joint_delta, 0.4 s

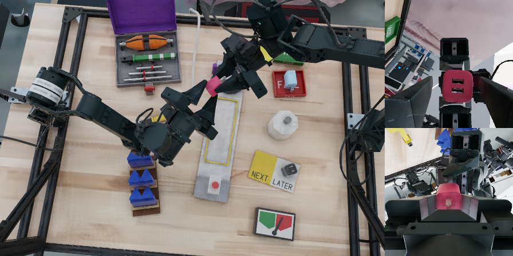R joints -26 96 68 -9 -55 -1, 57 -12 224, -54 77 -35, -81 -35 47, 33. L joints -16 116 57 77 -75 -109, 42 7 215, 86 -51 8, 24 52 82, 53. Camera -258 27 964, 26 2 -97, 8 -100 0

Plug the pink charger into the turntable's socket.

R500500500500500500494 L511500514479514488499
